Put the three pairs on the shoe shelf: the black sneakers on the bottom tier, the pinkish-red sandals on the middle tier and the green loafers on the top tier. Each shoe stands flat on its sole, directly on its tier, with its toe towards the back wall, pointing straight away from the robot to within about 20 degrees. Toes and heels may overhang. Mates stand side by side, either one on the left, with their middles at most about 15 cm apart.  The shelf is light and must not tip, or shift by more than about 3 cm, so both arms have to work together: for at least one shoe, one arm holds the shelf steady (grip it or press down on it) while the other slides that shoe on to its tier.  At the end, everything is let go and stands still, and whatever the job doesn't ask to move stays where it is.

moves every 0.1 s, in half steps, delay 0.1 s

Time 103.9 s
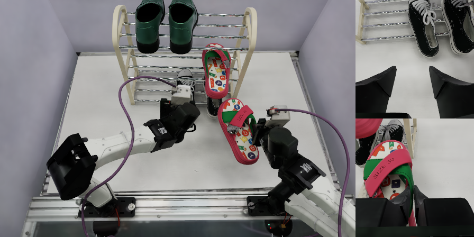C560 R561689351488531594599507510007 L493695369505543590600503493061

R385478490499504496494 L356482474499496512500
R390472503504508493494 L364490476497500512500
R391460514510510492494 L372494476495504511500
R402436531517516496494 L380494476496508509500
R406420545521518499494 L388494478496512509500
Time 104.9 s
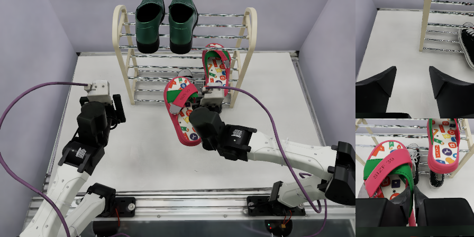C560 R515670367494523597600507505007 L436672363490528595599499511061

R500460626511534488494 L408476496503498503500
R500472617509526488494 L423472495505496503500
R502478610507518489494 L433468498505494503500
R508484599504512491494 L468478504
R510484593504508493494 L493488511502508500500
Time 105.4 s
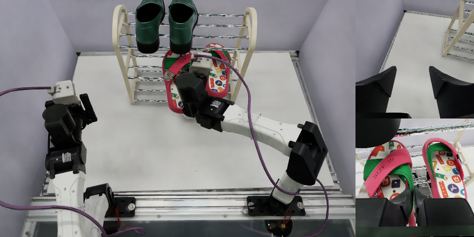C560 R513665392510516598599507488007 L415668359474526593596500526061

R510492583503506495494 L511496515500512500500
R511502573503504495494 L513500516500510500500
R506524549500502494494 L509500515500508500500
R505540528498500491494 L507500514500508500500
R502546509495498488494 L507500514500508500500
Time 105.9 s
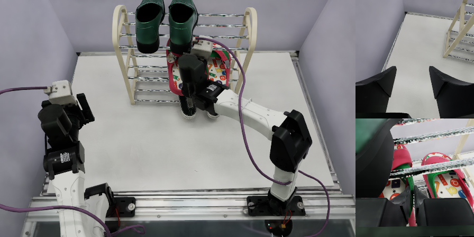C560 R516665407515514598598509483007 L416668360477526594597500523061

R503550497493498486494 L505498512
R506550493491498485494 L500492506
R506550491489500485494 L500488502
R506540491491500485494 L498488501
R506536491491500485494 L498492500
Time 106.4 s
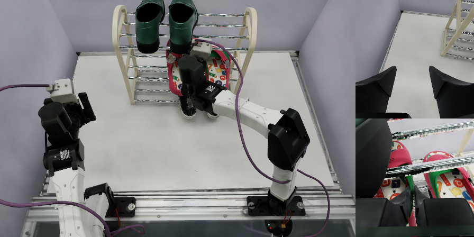C560 R515667408515513598598510484007 L417668361480527594598500520061

R506534491491500485494 L498496500
R508534492491500485494
R506532491491500487494
R506526493492500490494
R503516495496500493494
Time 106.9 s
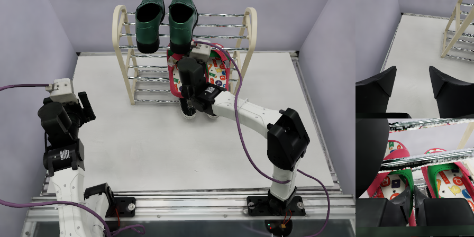C560 R516670407515515598599506484007 L417668361480526595598500520061

R503510497497500495494
R501506496
hold
hold
hold
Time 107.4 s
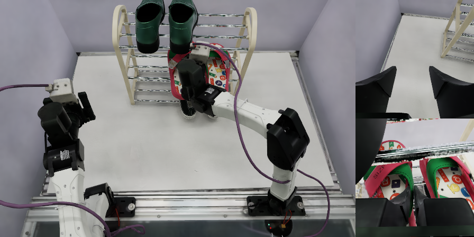C560 R516672407515516598599503484007 L417667361480525595598500520061

R502496500
R502496500
R502496500
R500496500
R500496500
R500496500
R500496500
R502496500502500500524
R502496500502500500524
R500496500502500500521
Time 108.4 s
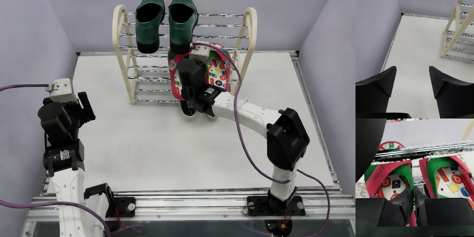C560 R516672407515516598599503484028 L417667361480525595598500520061

hold
hold
hold
hold
R507496481497504497500
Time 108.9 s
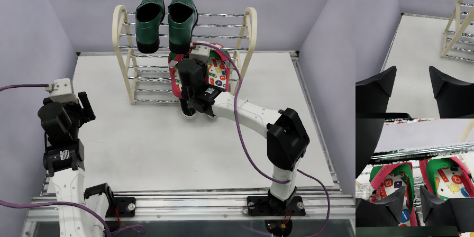C560 R516672407516516598599503484030 L417667361480525595598500520061

R512494462493508494500
R510482443493508494500
R506468425495506497500
R501454412
R503452406500504502500
R501468405
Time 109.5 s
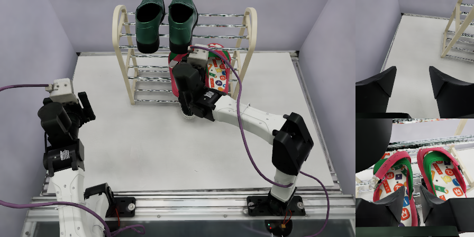C560 R515665396518515597598503482030 L417667361480525595598500520061

R497484406496502499500
R493496420495498497500
R494500433495496497500
R500502457495498497500
R509504473495500497500
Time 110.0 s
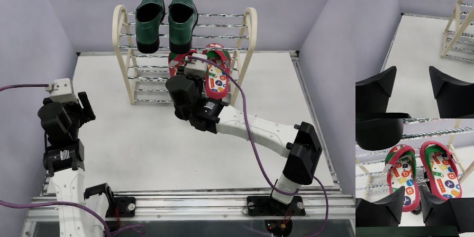C560 R511661383515514598599505484030 L417667361480525595598500520061

R512508484495502495500
R513506489495502495500
R511506488495500495500
R511506488495500497500
R509504490
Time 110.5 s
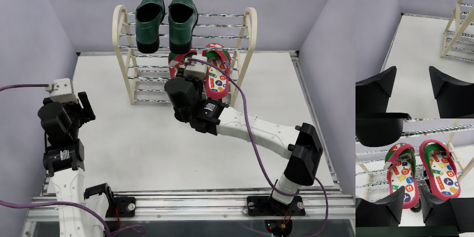C560 R511661382516515598599504484030 L417667361480525595598500520061

R506504491
R501504494
R499504498
hold
hold
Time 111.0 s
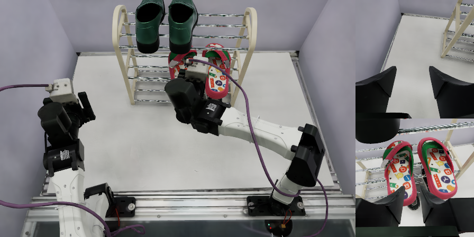C560 R512661381516517597599503484030 L417667361480525595598500520061

hold
hold
hold
hold
hold
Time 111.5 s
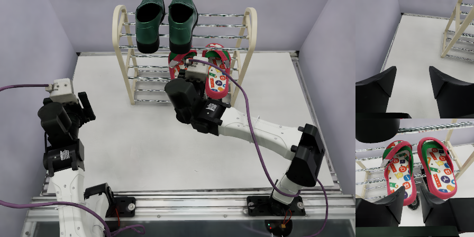C560 R512661381516517597599503484030 L417667361480525595598500520061

hold
hold
hold
hold
hold
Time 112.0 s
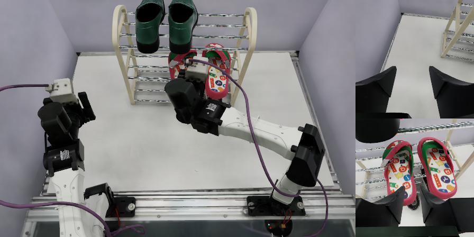C560 R512661381516517597599503484030 L417667361480525595598500520061

hold
hold
hold
hold
hold
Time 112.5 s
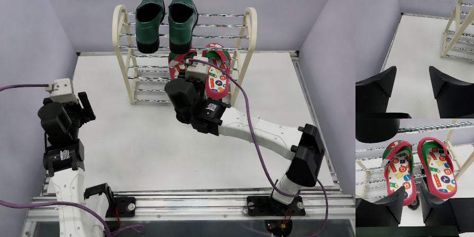C560 R512661381516517597599503484030 L417667361480525595598500520061

done
